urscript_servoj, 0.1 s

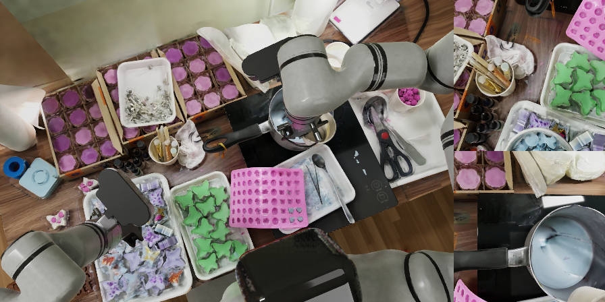R joints 77 79 -122 -95 -92 -111 257, 286 -160 246, -1 -18 -98, -2 -98 18, 4. L joints -27 -65 101 131 102 92 -174, 253 209 206, 19 -17 -97, -95 -28 -13, 6. Camera 133 59 1008, 22 -9 -97, -37 -93 0
servoj([1.3521, 1.3733, -2.1271, -1.6540, -1.6094, -1.9438, 4.4815]) # right
rq_move(239) # right
servoj([-0.4761, -1.1402, 1.7684, 2.2831, 1.7781, 1.6031, -3.0315]) # left
rq_move(233) # left

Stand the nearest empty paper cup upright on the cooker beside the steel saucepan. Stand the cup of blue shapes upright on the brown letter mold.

servoj([1.5264, 1.5389, -2.1681, -1.4351, -1.6479, -1.9168, 4.4834]) # right
rq_move(255) # right
servoj([-0.1358, -1.0197, 1.6042, 2.2546, 1.7155, 1.5051, -2.7487]) # left
rq_move(255) # left
